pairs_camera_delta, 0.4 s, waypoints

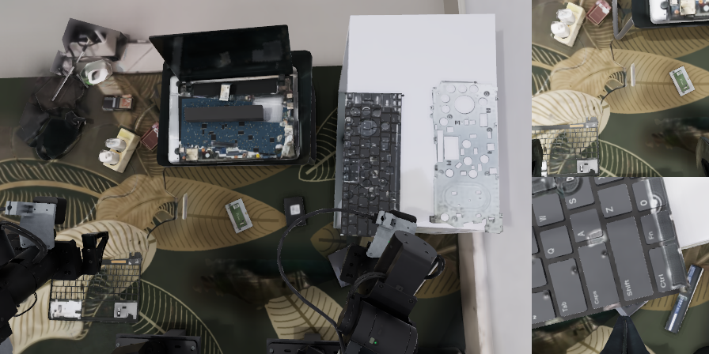R 190 125 677, 22 -26 94, 95 28 -14, 0. L -337 105 685, 12 -29 95, 99 2 -12, 98. Camera 1091, -12 -15 -98

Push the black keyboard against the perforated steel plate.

R: position x=-9 y=+17 z=+5 rotation rx=-2.4 ry=+0.5 rz=+1.2 grip=+1 | L: position x=+0 y=+0 z=+0
